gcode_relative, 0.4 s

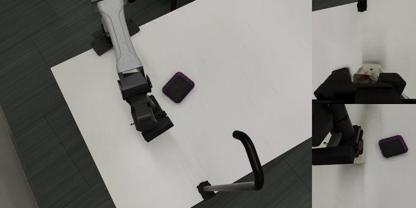R 355 -77 88, 33 18 -93, -8 -97 -22, 24. Camera 569 -225 1041, -23 18 -96, 59 81 1

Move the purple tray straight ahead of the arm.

G91 G1 X-12.2 Y13.1 Z67.5 A-2.4 B-0.7 C0.9 S23.8
